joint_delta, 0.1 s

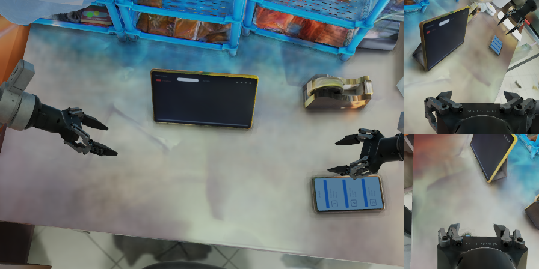R joints 42 19 -97 90 51 -15 -63, 430 -300 128, 3 58 -81, 95 -26 -15, 68. L joints -40 -15 96 -96 -81 41 57, 397 191 189, -6 -79 -61, -67 -42 61, 101. Camera 153 -28 1119, 29 3 -96, 11 -99 0

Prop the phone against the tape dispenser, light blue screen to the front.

R497490488472453573465513 L472494535499490492497501
